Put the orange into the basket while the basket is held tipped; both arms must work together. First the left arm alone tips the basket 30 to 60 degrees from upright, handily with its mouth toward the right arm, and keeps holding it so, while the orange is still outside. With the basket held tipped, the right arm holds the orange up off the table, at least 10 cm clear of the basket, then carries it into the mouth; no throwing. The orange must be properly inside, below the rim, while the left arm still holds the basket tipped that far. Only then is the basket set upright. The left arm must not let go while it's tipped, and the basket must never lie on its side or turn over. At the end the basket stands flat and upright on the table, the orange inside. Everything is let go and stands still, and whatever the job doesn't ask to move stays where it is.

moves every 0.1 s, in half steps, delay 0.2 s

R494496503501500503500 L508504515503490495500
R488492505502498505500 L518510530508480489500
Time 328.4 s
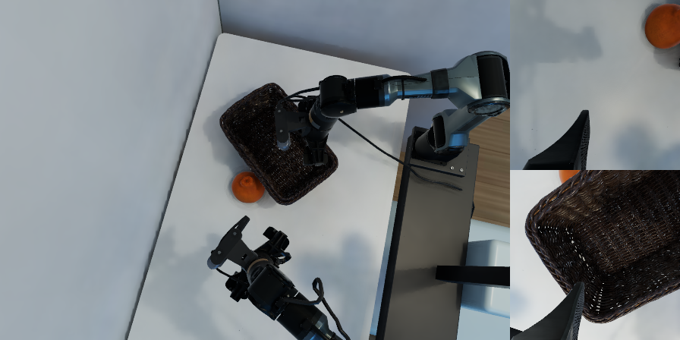C577 R528726320487599490495509599100 L498722253487596526560487579100

R479486509504498509500 L526514545511468483491
R469482511505496512500 L535514562514462478491
R463476514505494516500 L540514569515460476491
R459472517507494517500 L540510571517458477495
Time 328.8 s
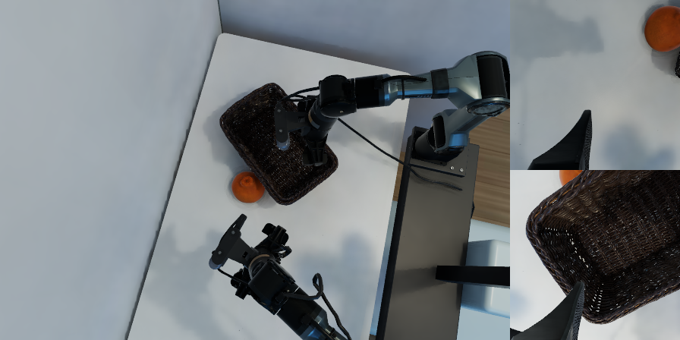C577 R527725320486598490495509599100 L501725257491596526547481586092

R455468521508494520500 L538506570517458477493
R454468523509494521500 L539504568517456477495
R456466524509494521500 L541504567515458476493
R456466524510494519500 L541504567513458475495
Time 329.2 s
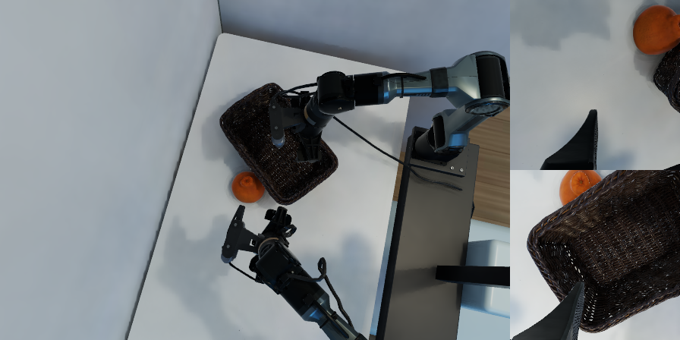C577 R521721322478597492492506599100 L508728267497596529523472593083

R456464524510494519500 L544506566511458474493
R457464525511494522500 L545506565512458473495
R457464525511494522500 L548506564510458473493
R457462525511494522500 L548504564510458473495
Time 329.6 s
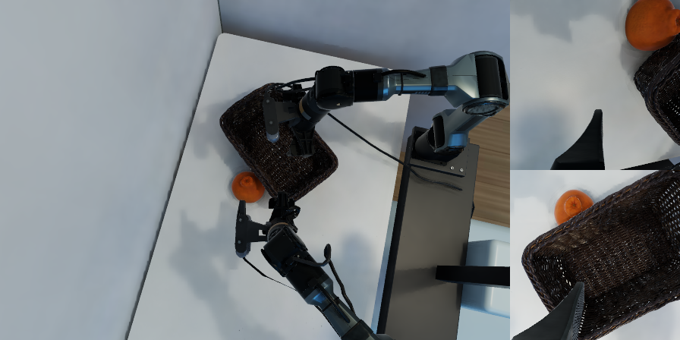C577 R516717324471595496488501599100 L516731275503595532496468595074

R457460525512494520500 L550506563508458472493
R458462523510494519500 L550506560508458472495
R469472520508496515500 L535502546508472481500
R473478517507498513500 L531500539507474483495
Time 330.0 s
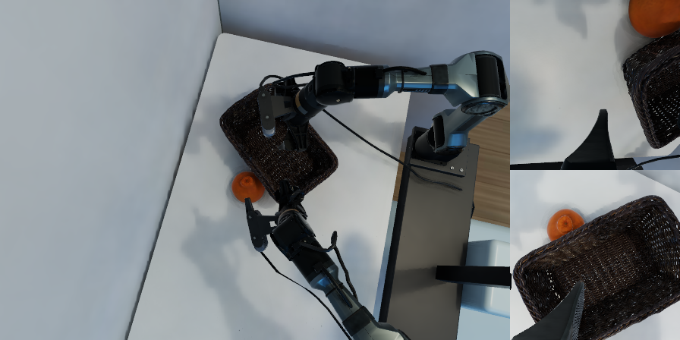C577 R510712327463593499486495599100 L524734284509593534469470590066

R475480516507498513500 L530500538506478485500
R474478516507498513500 L530502536504476484500
R477480513505498512500 L527500535505482487500
R480484512506498510500 L523498530506484489500
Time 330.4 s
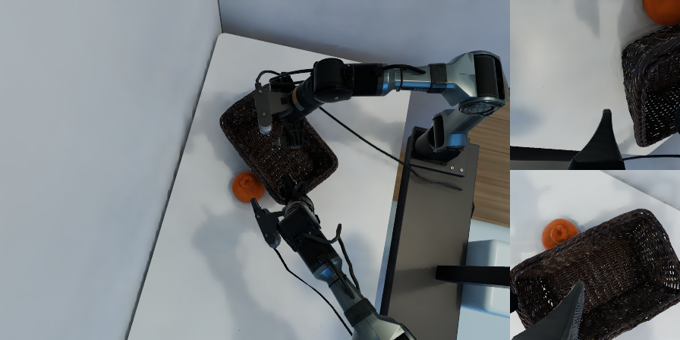C577 R508710328459591501485493599100 L529736288513593536455473585061

R483486511504498509500 L519496528505488491500
R483486511504498509500 L517496527504488493500
R483486511504498509500 L516498525504490493500
R483486511504498509500 L516496525504490493500
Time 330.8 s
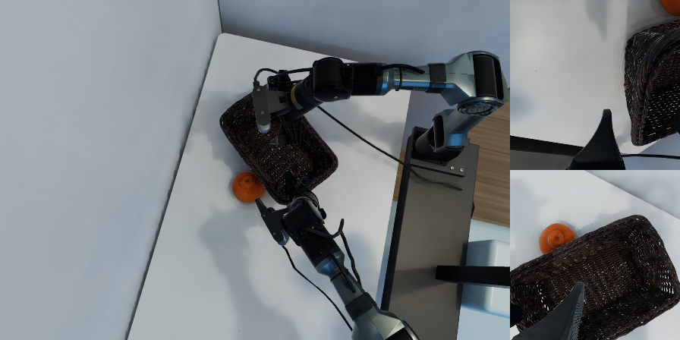C577 R506710329457590501484491598100 L531737291515592536447476581061

R483486511504498509500 L516496525506490494500
R485486510505498507500 L514494521505492496500
R486486509503500506500 L510492519506494497500
R489488508503500506500 L508492515
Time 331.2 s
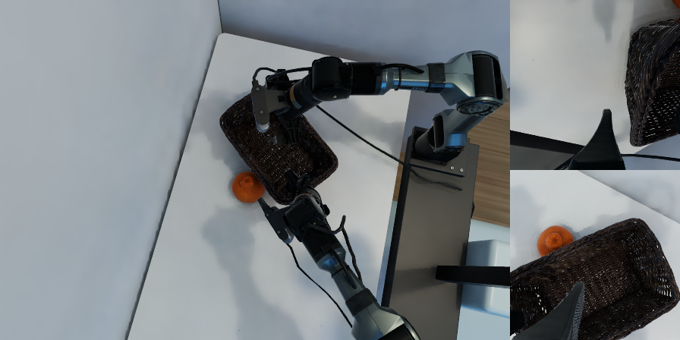C577 R505709329456590502484490598100 L533738293516592537443478579061

R492488507503500506500 L507492513
R492490507502500505500 L505494512
R492490507502500505500 L506494510
R493490505 L505494507
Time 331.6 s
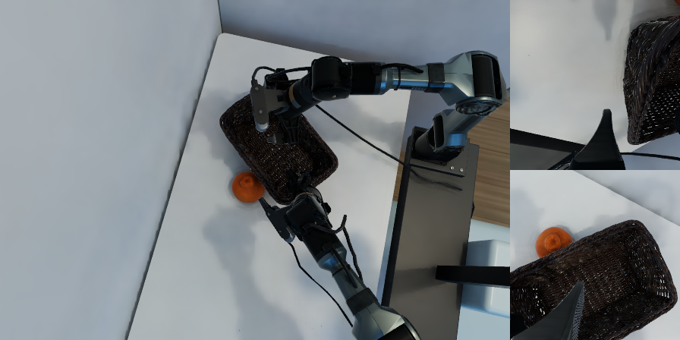C577 R505709330456590502484490598100 L533738293516591538441478578061

R494492503 L503496506
R496494503 L503496504
R499496502
hold
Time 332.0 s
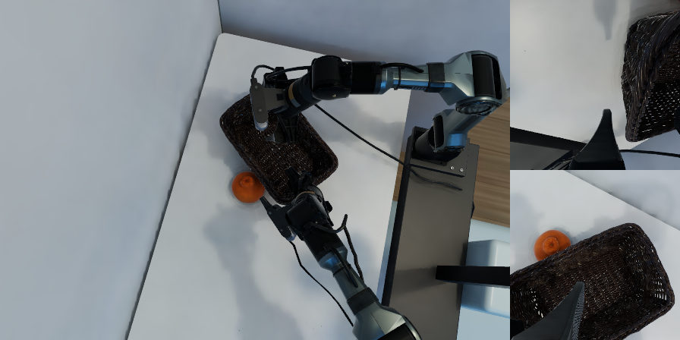C577 R504708330454589503484489598100 L534737294516591539441477577061

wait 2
L505518512
L510538523
L511556531
L514566530
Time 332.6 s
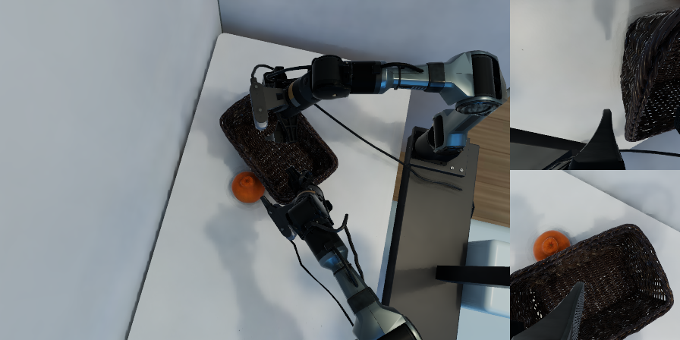C577 R504708330454589503484489598100 L535739296515590540441476577061

L510556523
L507544517
L504526509497500501460
L501514503497500501460
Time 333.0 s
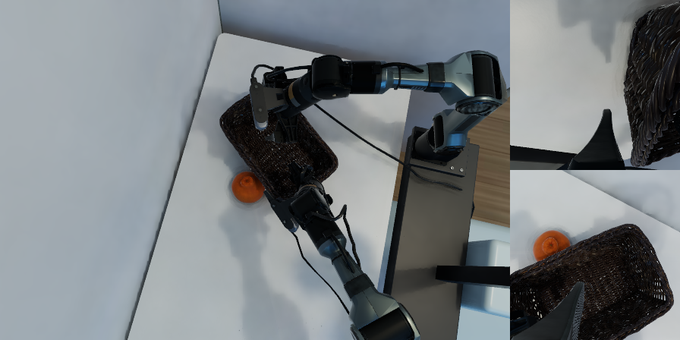C577 R504708330454589503484489598100 L537748301516591539441477577061

L500506500500500500460
L498504499499500502474
L498504499499502502488
L498504499499502502488
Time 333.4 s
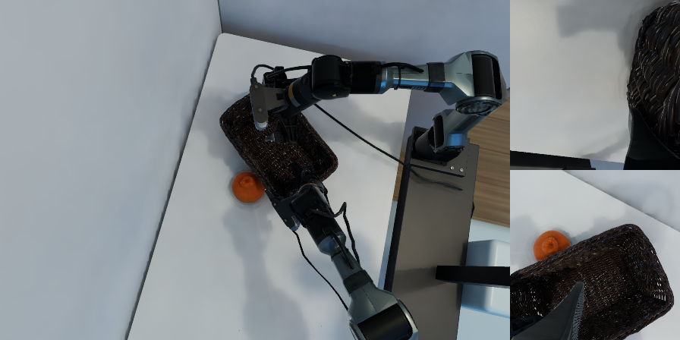C577 R504708330454589503484489598100 L537749301516591539440477577014

L498502499499502502488
L505494496494506508490
L511488492490510515490
L524476488482516525490
L532464483479520532490
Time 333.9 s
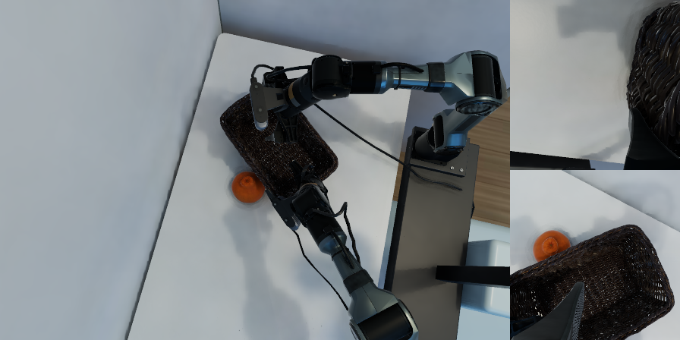C577 R504708330454589503484489598100 L537749301514592538441477578013

L539462478476524537490
L539464478475524539490
R492518477502492492500 L539468478477522540490
R482534452501484485500 L536470478479520539490
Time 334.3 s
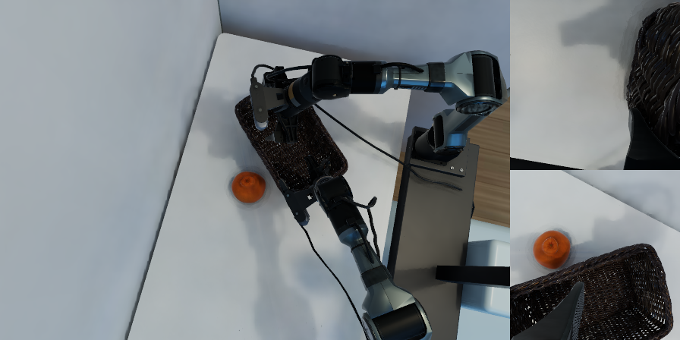C577 R504708330454589503484489598100 L543747299500597525456478587013

R487536457501486485500 L525476484488514527490
R494552447502484479500 L520478483490512524490
R494558438501482476500 L519480481490510524490
R494562429502478474500 L522482480488512527490
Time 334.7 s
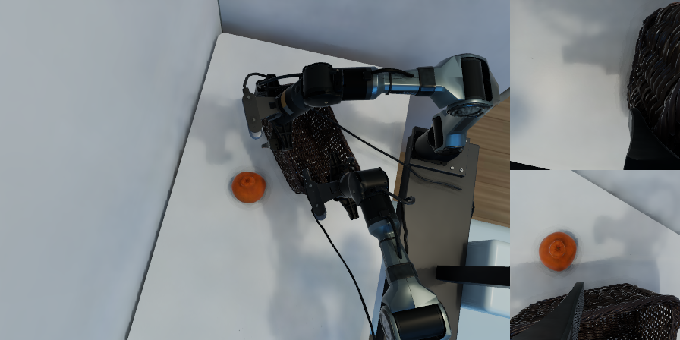C577 R501711325457590501477488597100 L549745297485598517469479593013

R498564427503478472500 L525486479490512528490
R503560434503480472500 L523490478490512527490
R506554442504482475500 L517492480492510523490
R507548452504486480500 L514494482493508521490
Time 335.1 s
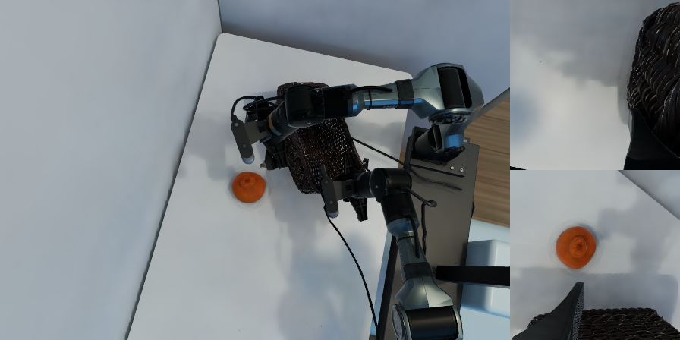C577 R499719314468595498465490593100 L553744295473595514479480596013

R509538466502490483500 L508494484494506515490
R510534472503490486500 L508496484493504512490
R511530474503492486500 L507496483494504511490
R511528474502492488500 L507498483494504511490
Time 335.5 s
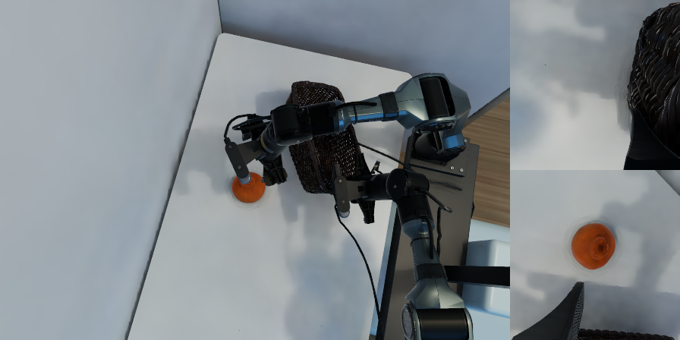C577 R499724308474597497459492591100 L555744294465593513485481597013

R512526477502494488500 L507498483494504511490
R511526479502494488500 L506498485494502511490
R510526481502494488500 L506498485494502508490
R510526481502494488500 L506500485494502508490
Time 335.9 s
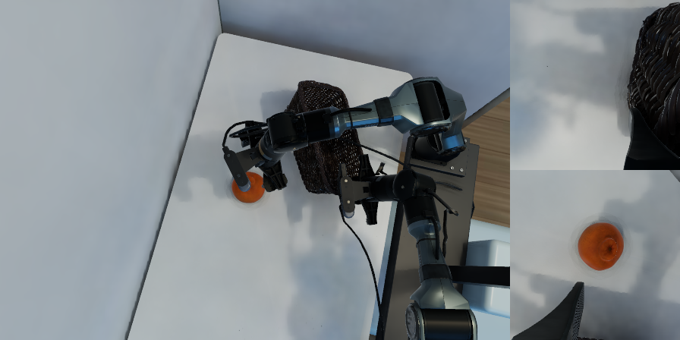C577 R499726305477597497456492589100 L556744294461591513488481597013

R511524483501494489500 L504500484494502508490
R514520487501496489500 L501500485494502506490
R512518490502496492500 L499500486495500504490
R511516492502498492500 L499500486
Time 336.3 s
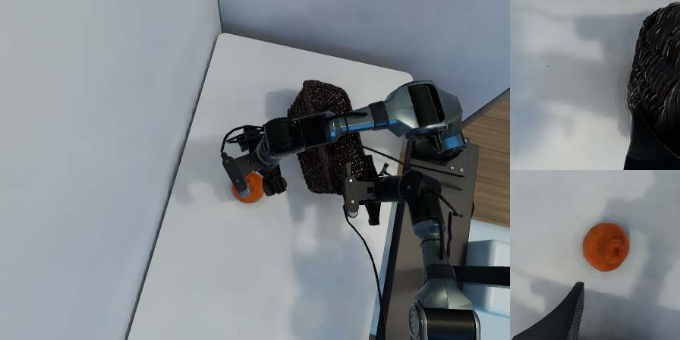C577 R499727304479598497454493588100 L557744293458590513490481598013

R511516492502498492500 L499500486
R511514492502498492500 L499500486
R513514493500498491500 L498500487
R509512496501500494500 L497500489
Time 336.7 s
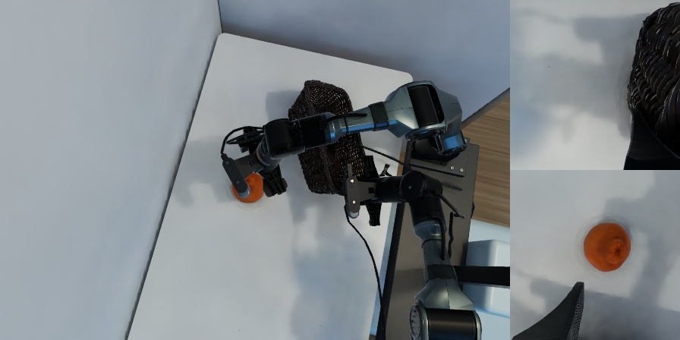C577 R499728303479598497453493588100 L557744293458590513491481598013

R505508498 L498500492
R504504497 L497500494
L496500495
L496500495
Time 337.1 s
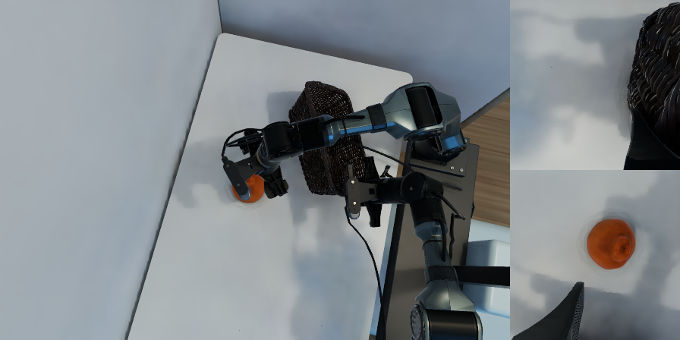C577 R500729302482598498452493588100 L558744292458590513491482598013

L497500496
hold
hold
hold
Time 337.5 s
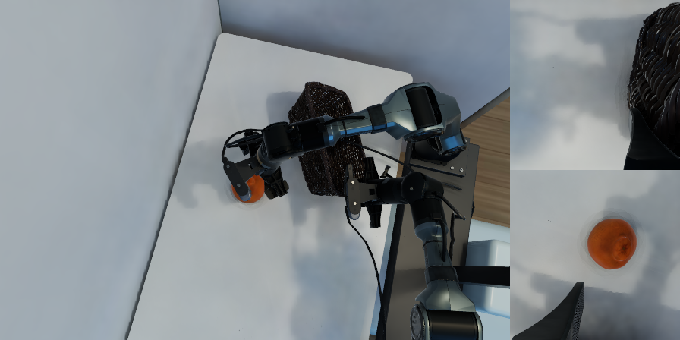C577 R500729302482598498452494588100 L557744292457590512491482598013

R492526498499492497500
R483552493497482494500
R478574491498476492500
R473582488495472493500
R472566490495478497500
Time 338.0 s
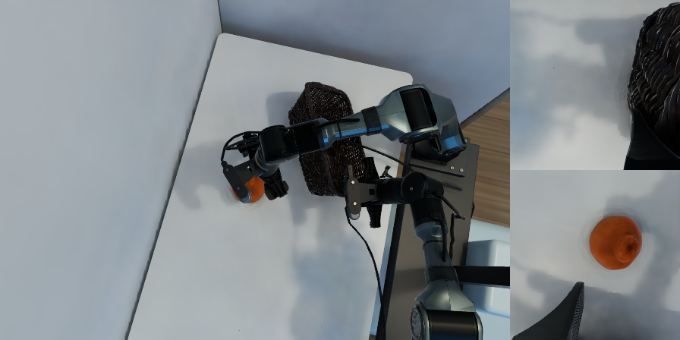C577 R500737302488599498446496584100 L557744292457590512491482598013

R471564491495486502500
R472568492494494506500
R475558491494498506500
R479560493495500504500
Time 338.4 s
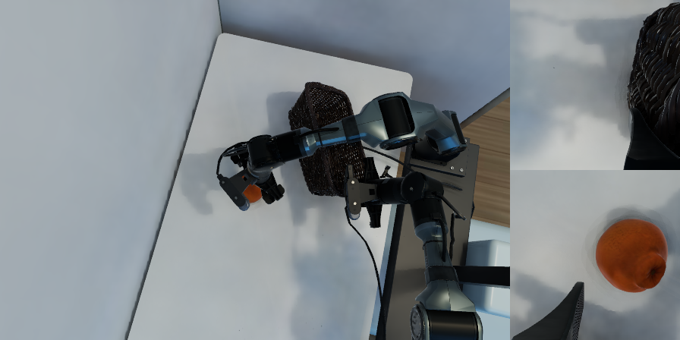C577 R498749300492600496438498578100 L557744292457590512491482598013

R481560492495500504500
R483552493495500504500
R485542494495500504500
R487522495495500504494
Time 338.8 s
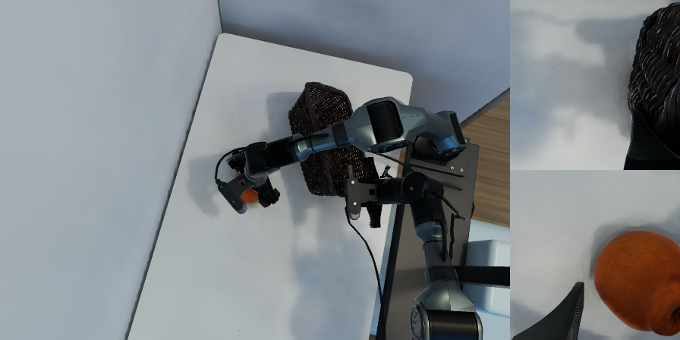C577 R496760300492600495438498578100 L557744292457590512491482598013

R491508495495500504494
R493502496496500503489
R496502495496500503489
R496502495496500503489
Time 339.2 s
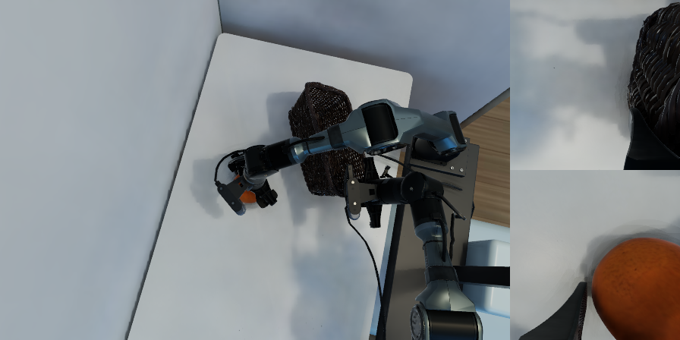C577 R495762300491599495438498578090 L557744292457590512491482598013

R495500497496500503489
R495500497496500503489
R496500495497500501489
R496500498499500502494
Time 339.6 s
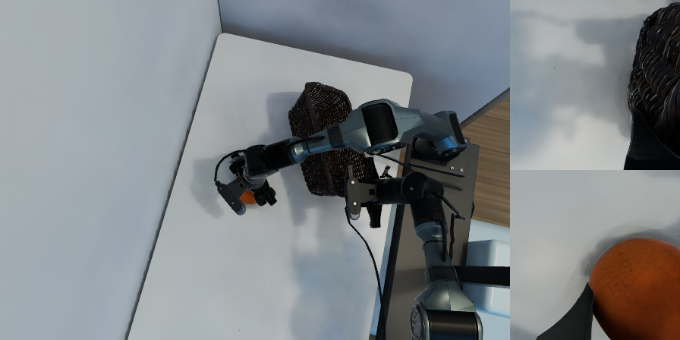C577 R495763300490599494438499578081 L557744292457590512491482598013

R496500498499500502494
R499466502498502504494
R503430504497506505504
R504390509494514508500
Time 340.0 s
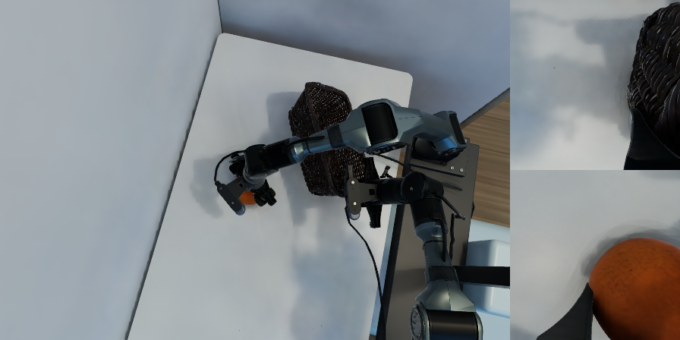C577 R495762299490599493438499578081 L557744292457590512491483598013

R503358515489522512500
R506344523485528515500
R506342528484532517500
R505344530483536518500
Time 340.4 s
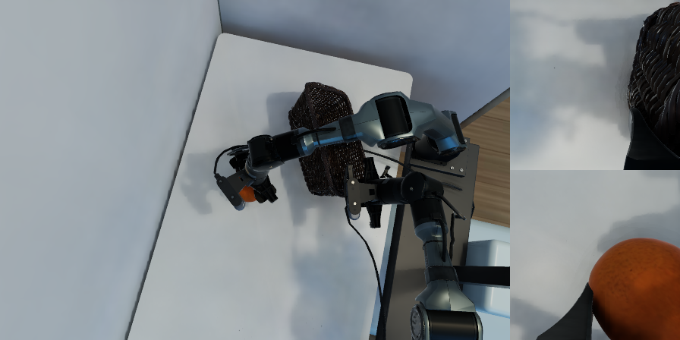C577 R495745300483598489444499583081 L557744292457590512491483598013

R504346531483538520500
R506346532482540522500
R506346532481540524500
R507358529482538522500
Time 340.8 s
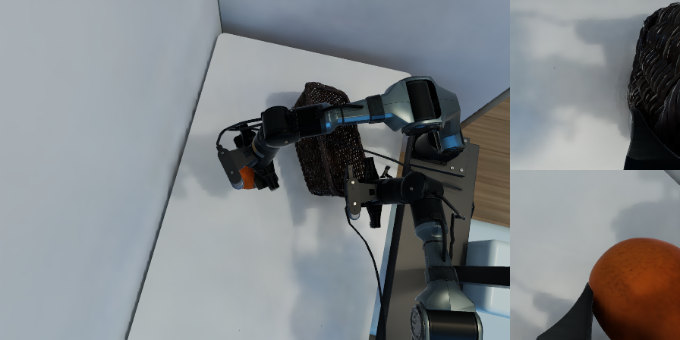C577 R494722305470594485462502592081 L557744292457590512491483598013

R507368526483534520500
R509412518489522512500
R508448511494512506500
R508472506496506503500
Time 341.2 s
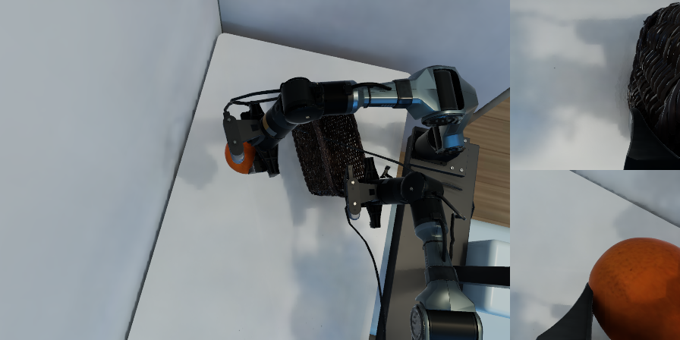C577 R494703309457589484478507597081 L557744292457590512491483598013

R506480506
R506480506
R506480506
R504482505
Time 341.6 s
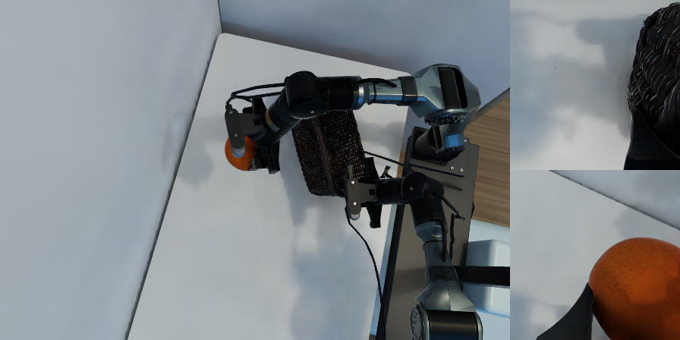C577 R494702309457589483480508598081 L557744292457590512491483598013

R503486504
R501492503
hold
hold
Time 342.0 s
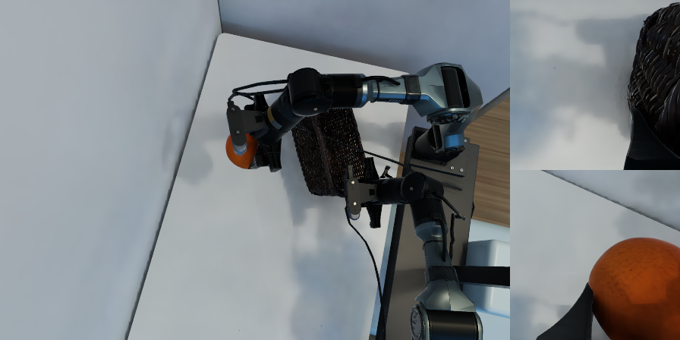C577 R495700309456588483481509598081 L557744292457590512491483598013

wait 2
R526494511501506498500
R552488525497512496500
R554488526497512496500
R560492532496512498500
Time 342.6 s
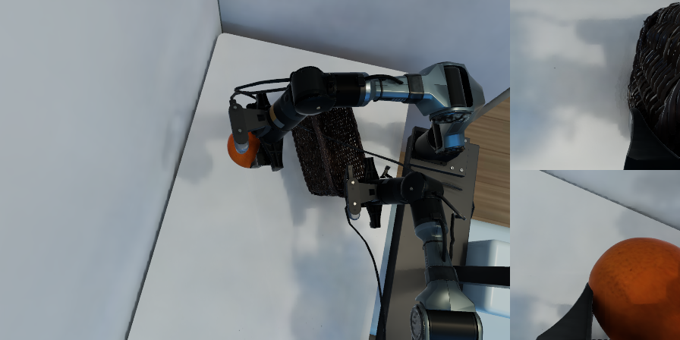C577 R498698310456588484483510598081 L557744292457590512491483598013

R566500533496512498500
R574502535495514497500
R547500523496510500500
R547502523493510501500
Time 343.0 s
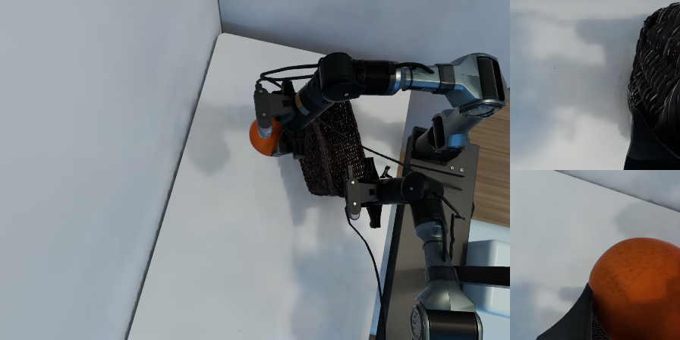C577 R511696317457589486491511599081 L557744292457590512491483598013

R557508525493512501500
R569510532492514502500
R547508523495510502500
R545512522494510503500
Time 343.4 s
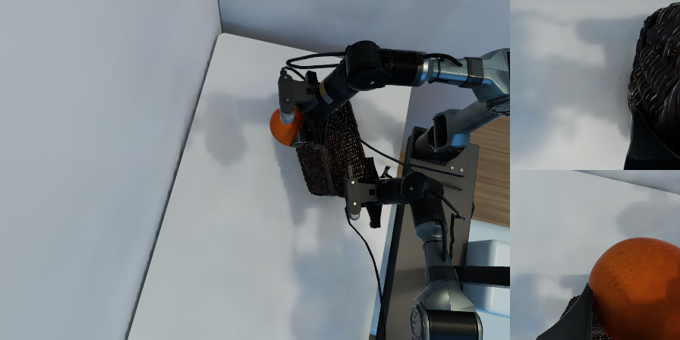C577 R521696322456589486498515599081 L557744292457590512491483598013

R553518524492510502500
R566524530489510503500
R545518522494506503500
R543524521494506503500
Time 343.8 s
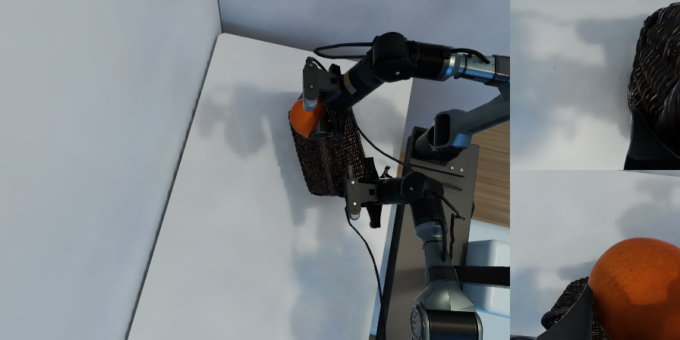C577 R532697326455588485506520598081 L557744292457590512491483598013

R549532523491508504500
R561540530491512504500
R542530520494508503500
R535538519493508505500
